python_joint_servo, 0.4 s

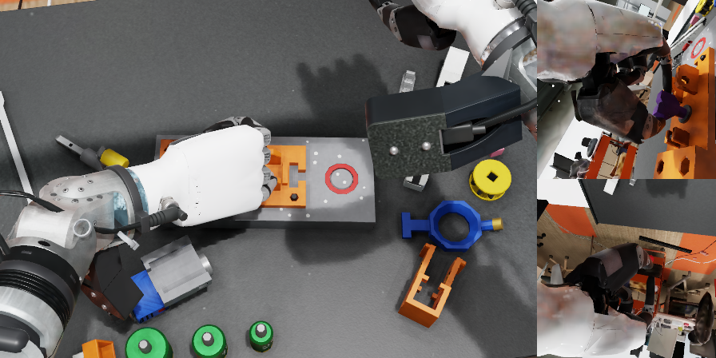R joints -53 -46 27 7 -36 10 24, 467 -97 255, 48 27 -84, 79 27 54, 14, tips 10 90 181, 0 119 181, -11 82 116, -28 85 117, -46 87 119. L joints -70 31 -86 55 83 -14 44, 413 35 61, 63 -12 -77, 20 98 0, 35, tips 6 -77 185, -4 -130 181, -16 -83 118, -33 -83 117, -51 -87 118. Camera 94 36 769, 39 -5 -92, -14 -99 0
right.servo_j([-0.924, -0.795, 0.475, 0.122, -0.632, 0.171, 0.411])
right.gripper.move(0.014)
right.move_thumb(0.010, 0.090, 0.181)
right.move_index(0.000, 0.119, 0.181)
right.move_middle(-0.011, 0.082, 0.116)
right.move_ring(-0.028, 0.085, 0.117)
right.move_little(-0.046, 0.087, 0.119)
left.servo_j([-1.218, 0.544, -1.502, 0.966, 1.450, -0.245, 0.776])
left.gripper.move(0.035)
left.move_thumb(0.006, -0.077, 0.185)
left.move_index(-0.004, -0.130, 0.181)
left.move_middle(-0.016, -0.083, 0.118)
left.move_ring(-0.033, -0.083, 0.117)
left.move_little(-0.051, -0.087, 0.118)

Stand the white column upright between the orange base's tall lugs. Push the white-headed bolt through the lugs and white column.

right.servo_j([-0.860, -0.848, 0.504, 0.113, -0.658, 0.090, 0.358])
right.gripper.move(0.019)
right.move_index(0.000, 0.119, 0.180)
left.servo_j([-1.217, 0.618, -1.493, 0.831, 1.441, -0.239, 0.710])
left.gripper.move(0.042)
left.move_thumb(0.006, -0.078, 0.185)
left.move_index(-0.004, -0.129, 0.181)
